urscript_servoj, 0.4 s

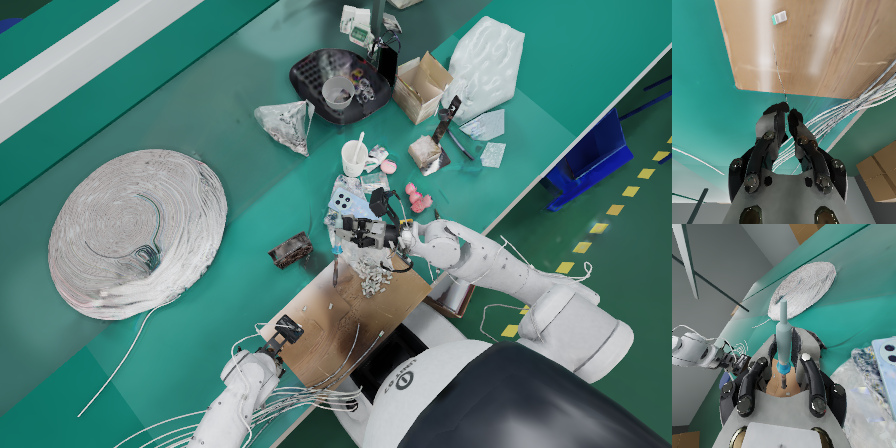R joints -102 -58 84 -125 -24 -2 22, 414 -128 246, 79 60 -12, 40 -66 -63, 20. L joints 3 -35 24 -114 29 -15 -58, 296 220 71, -1 -5 -100, -99 -14 2, 0. Camera 284 4 1063, 17 -16 -97, -68 -73 0
servoj([-1.7786, -1.0087, 1.4648, -2.1814, -0.4108, -0.0354, 0.3793]) # right
rq_move(213) # right
servoj([0.0517, -0.6187, 0.4269, -1.9894, 0.5080, -0.2653, -1.0061]) # left
rq_move(254) # left

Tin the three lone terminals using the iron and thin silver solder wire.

servoj([-1.6993, -0.9622, 1.5623, -2.1863, -0.3138, 0.0246, 0.4766]) # right
rq_move(255) # right
servoj([0.0307, -0.5235, 0.4473, -1.9069, 0.6342, -0.4956, -0.8633]) # left
rq_move(255) # left
